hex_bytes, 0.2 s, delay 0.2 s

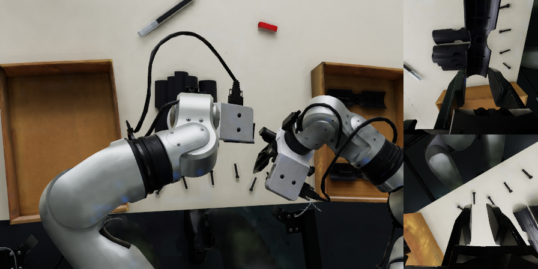R 278 795 49, -24 88 -41, -91 -4 42, 22. L 142 749 111, 18 98 3, -4 4 -100, 32. Camera 847, 21 97 13, 98 -21 0

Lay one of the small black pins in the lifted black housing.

80B7F780D7FD80C802BCE80A8008067F67F9801BD7
